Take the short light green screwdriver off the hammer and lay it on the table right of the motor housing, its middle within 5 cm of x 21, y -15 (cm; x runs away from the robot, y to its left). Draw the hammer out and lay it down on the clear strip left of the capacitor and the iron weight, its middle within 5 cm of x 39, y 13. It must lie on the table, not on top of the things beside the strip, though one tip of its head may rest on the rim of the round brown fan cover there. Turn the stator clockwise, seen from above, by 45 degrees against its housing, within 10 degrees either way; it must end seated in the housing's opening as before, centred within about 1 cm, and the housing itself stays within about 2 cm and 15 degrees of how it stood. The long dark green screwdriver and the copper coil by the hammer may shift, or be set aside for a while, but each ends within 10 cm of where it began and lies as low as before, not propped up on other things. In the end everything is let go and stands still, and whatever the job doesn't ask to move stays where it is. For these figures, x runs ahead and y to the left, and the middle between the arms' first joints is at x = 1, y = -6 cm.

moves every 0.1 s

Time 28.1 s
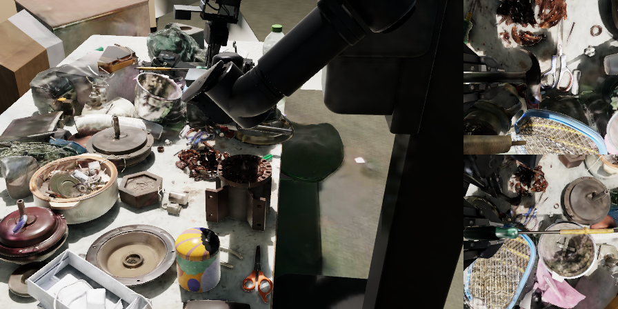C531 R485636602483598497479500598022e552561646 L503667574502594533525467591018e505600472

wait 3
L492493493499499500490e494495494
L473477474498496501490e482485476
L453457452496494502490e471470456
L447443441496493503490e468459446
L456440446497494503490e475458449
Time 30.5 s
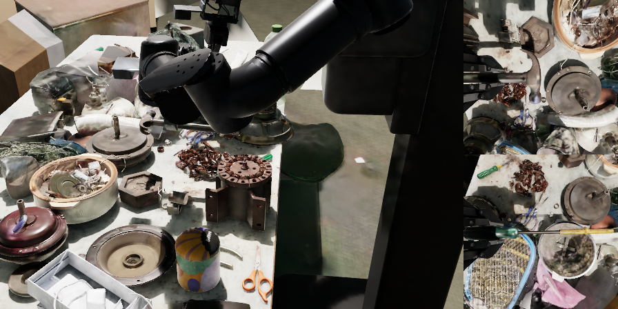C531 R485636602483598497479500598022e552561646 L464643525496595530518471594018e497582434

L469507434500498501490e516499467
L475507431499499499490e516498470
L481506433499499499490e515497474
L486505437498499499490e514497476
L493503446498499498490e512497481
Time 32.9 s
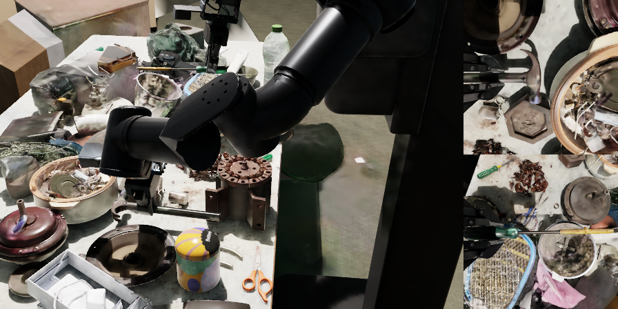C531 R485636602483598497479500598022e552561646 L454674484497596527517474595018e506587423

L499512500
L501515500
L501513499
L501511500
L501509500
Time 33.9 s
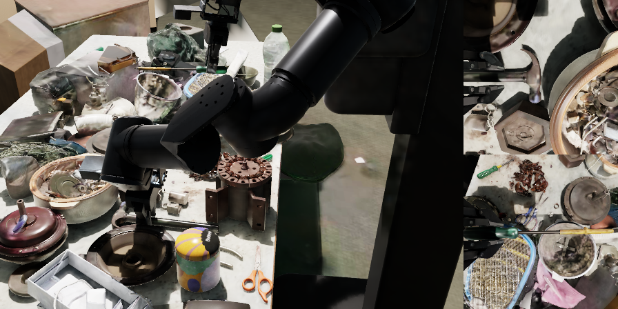C531 R485636602483598497479500598022e552561646 L453681484497596527517474595027e506589427

L502501499
hold
hold
hold
L501495499
L501489499
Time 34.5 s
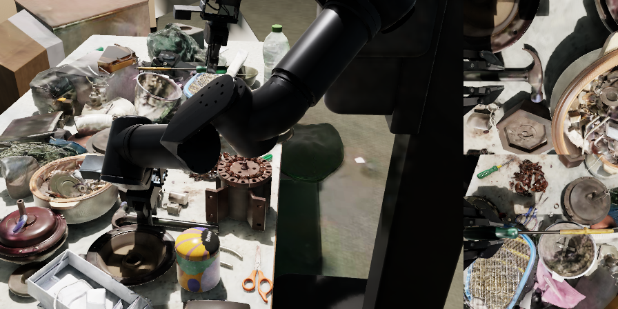C531 R485636602483598497479500598022e552561646 L454680484498596527516474595029e506588426

L499485497
L498485497
L499485497
L499486498
L499492498
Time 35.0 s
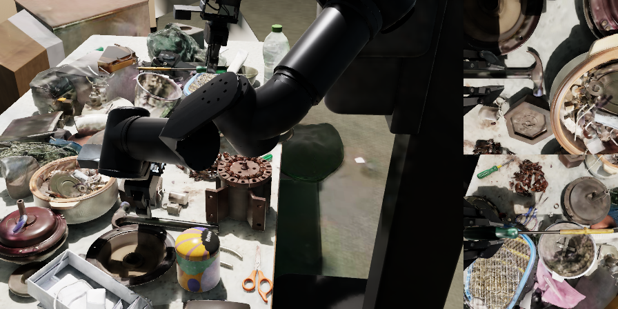C531 R485636602483598497479500598022e552561646 L454673484498596527516474595029e506586423

L499498498
hold
hold
R503509492500500499490e497505498
R514530471501499496490e491518493
R532551446501498493490e485533487
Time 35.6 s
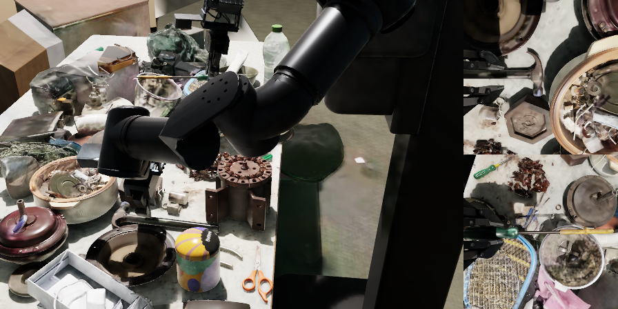C531 R488644595485599499480498598022e550565645 L454673483498596527516474595029e506586423

R549558430500497490490e485540482
R555550435500496490490e488538481
R542531454500497493490e493527486
R520512480500499496490e497512493
R505503495
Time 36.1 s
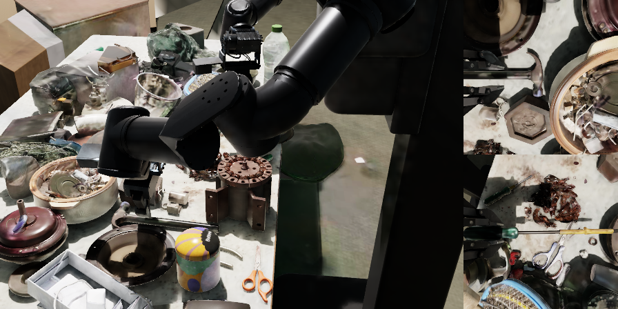C531 R505660574496600499476500597022e546578638 L454673483498596527516474595029e506586423

hold
hold
hold
R500515501501500499490
R500530500501500497490
R503524499500499496490
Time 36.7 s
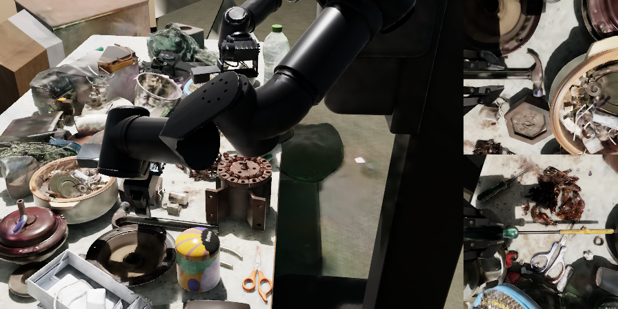C531 R505667574498600500476500597022e544581636 L454673483498596527516474595029e506586423

R501521499500499497490
R496526500501500497490
R493524499
R489518498
R488512499500500501490
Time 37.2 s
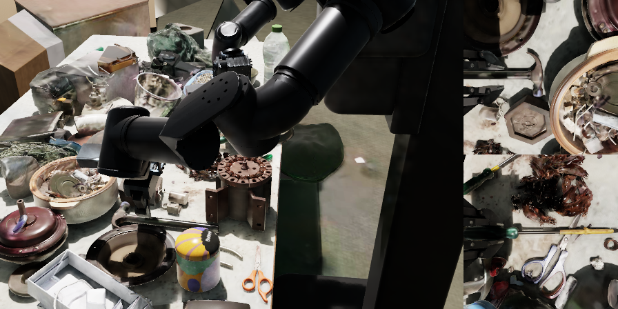C531 R502677574502600501476500597022e540586631 L454673483498596527516474595029e506586423

R491510500499500503490
R496510500499500504490
R500510500499500504490
R502506500499500502514
R503502501500500500514
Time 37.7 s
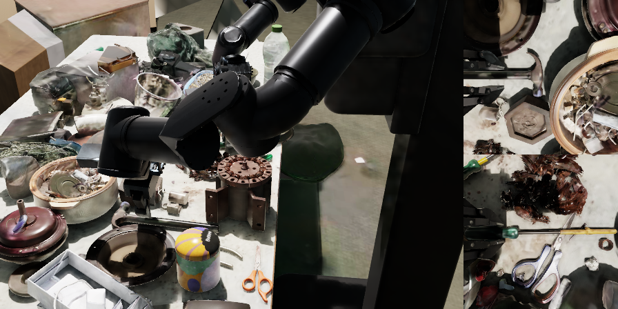C531 R499682573496600499476500597028e541587631 L454673483498596527516474595029e506586423

R502501501500500500512
hold
hold
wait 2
R498481500
R496463500
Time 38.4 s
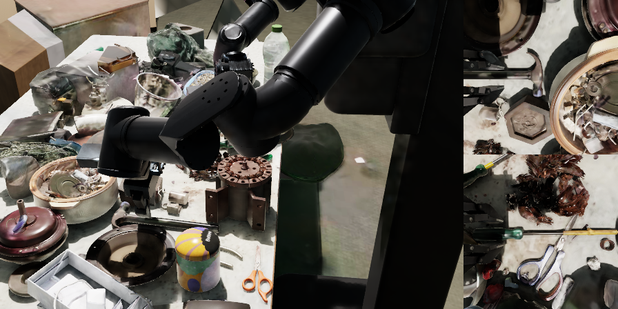C531 R501680573497600499476500597035e542587632 L454673483498596527516474595029e506586423

R489454502500500501536
R487454504500500501536
R486454504500500502540
R485454505500500502540
R489472504500500502532
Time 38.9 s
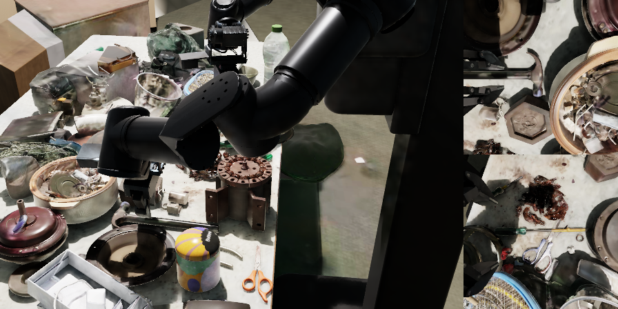C531 R497657574497600499476501597090e540578636 L454673483498596527516474595029e506586423

R492490502501500502517
R499499500501500500505
hold
hold
hold
L499497504500501501500e499499500
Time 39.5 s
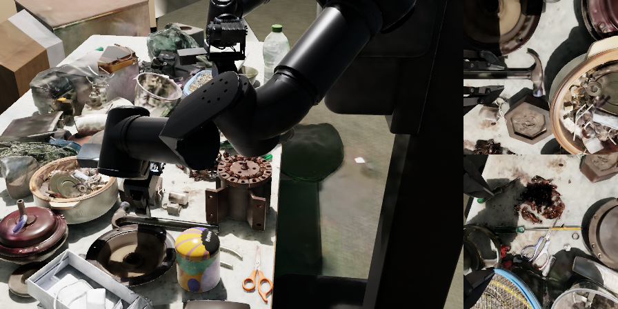C531 R495655575496600500476499597107e540577637 L454673484498596527517474595029e506585423

L498490514500503503500e496495500
L498481527499505506500e493491501
L502472538499507508500e490486501
L511467545500509508500e488482501
L522466544499510507500e486478501
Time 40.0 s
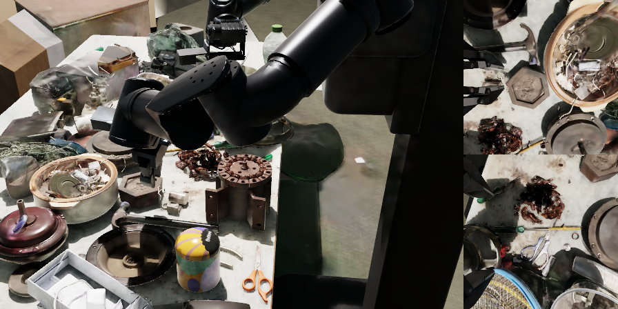C531 R495654575496600500476499597107e540577637 L457661501490596527529477593029e502580423

L535467539497509505500e486475500
L547470531496509503500e487473500
L556474519494508501500e488471499
L562479504491506498500e490471499
L564483492490505497500e492472498
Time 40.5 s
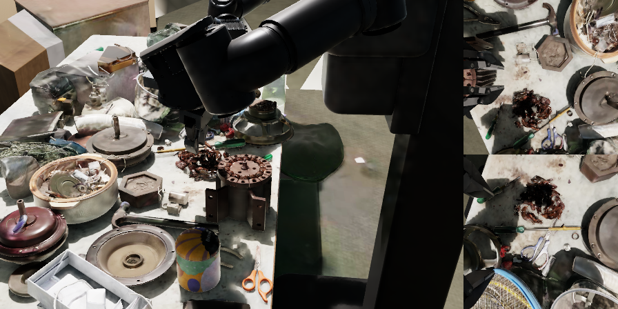C531 R495654575496600500476499597107e540577637 L484648511492598518540487591029e496567423

L561486482489504496500e494473497
L556488475488503495500e496476497
L546490474489502496500e497479498
L534492477492501497500e498484498
L520495485495501498500e499490498
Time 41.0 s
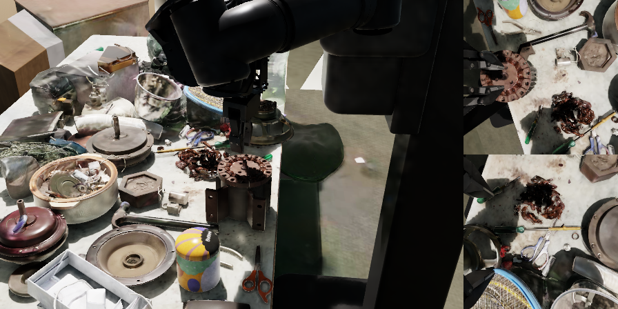C531 R495654575496600500476499597107e540577637 L508642501499600502542499591029e495557422

L507498493e500496500
L501500498
hold
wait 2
L500505499
L500509500
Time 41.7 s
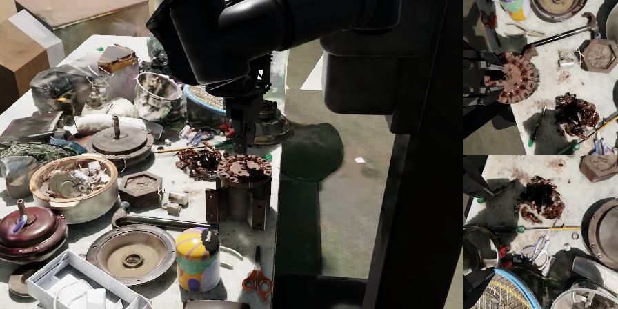C531 R495654575496600500476499597107e540577637 L508643500499600500543500590029e494557422

L501508500
L501508500
L500509500
L501508500
L502508500500500500495e497499505
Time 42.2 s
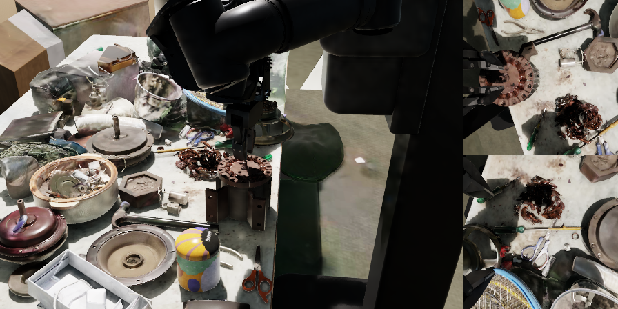C531 R495654575496600500476499597107e540577637 L509647500500600500542500591028e494558423

L501508501500500500495e497499505
L499507500
L499505500
L501505500
L501506500
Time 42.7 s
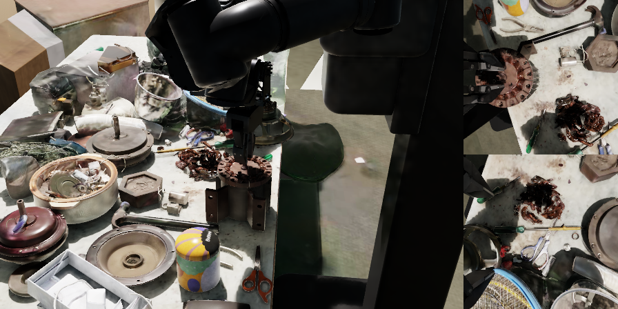C531 R495654575496600500476499597107e540577637 L509649500499600500543500590024e493558424

L501506500
L501506500
L500505500
L500504500
L501504500
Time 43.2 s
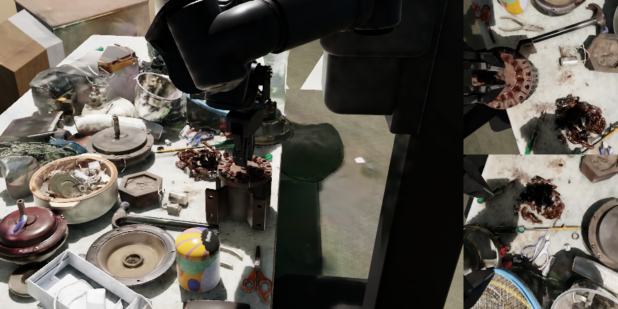C531 R495654575496600500476499597107e540577637 L509651500499600500543500591024e493559424

L501505500
L501505500
L500505500
L500505500
L501503500500500500476
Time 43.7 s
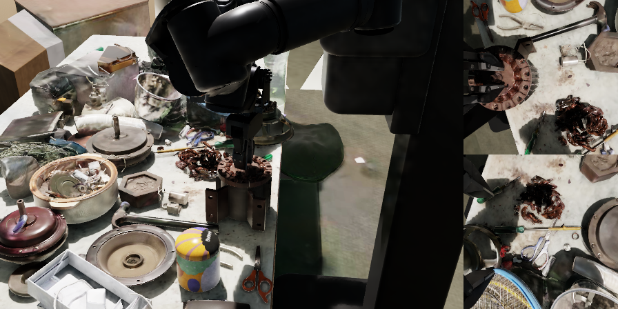C531 R495654575496600500476499597107e540577637 L508653500499600500542500591019e493560425

L501501500500500499476
L501501500500500499487
L501501500500500500490
L501501500500500500490
L501501500500500500490
L501498500
L501494500
L501495500
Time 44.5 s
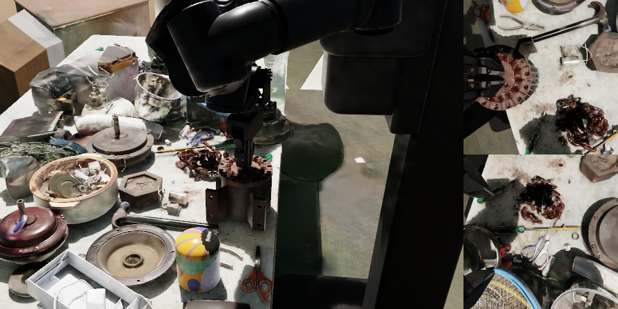C531 R495654575496600500476499597107e540577637 L509653500500600500542500591011e493560425

L500496501
L499497502
L499497502
L499497502
L499497502
L499497502
L499498502
L499498501
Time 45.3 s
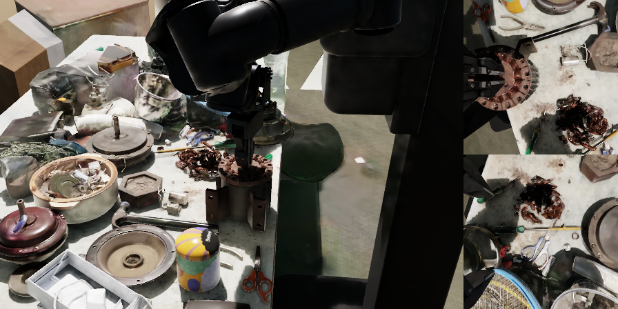C531 R495654575496600500476499597107e540577637 L509652500500600500542500591011e493560425

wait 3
L499500501500507500490
L499500500500515500490
L498500501500518501490
L497501500499517501490
L498501500500517500490
